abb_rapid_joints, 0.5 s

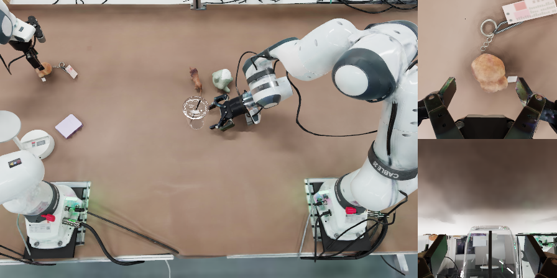R joints 29 32 11 -129 109 135 19, 336 -46 22, -11 85 -52, -99 -13 0, 85. L joints 29 30 -15 -111 11 140 68, 604 684 66, 0 0 -100, -88 -48 0, 84. Camera -157 -17 1035, 37 -2 -93, -3 -100 1
T_ROB_R: MoveAbsJ [29.1,31.8,11.2,-129.1,108.7,135.0,18.7], vmax, fine, tool0;
T_ROB_R: g_MoveTo 84.6;
T_ROB_L: MoveAbsJ [28.8,29.7,-14.6,-110.6,10.9,139.9,67.6], vmax, fine, tool0;
T_ROB_L: g_MoveTo 84.2;

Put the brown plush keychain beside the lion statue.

T_ROB_R: MoveAbsJ [29.1,31.8,11.2,-129.1,108.7,135.0,18.6], vmax, fine, tool0;
T_ROB_L: MoveAbsJ [28.1,35.1,-13.4,-110.1,12.8,144.4,66.4], vmax, fine, tool0;
T_ROB_L: g_MoveTo 84.6;
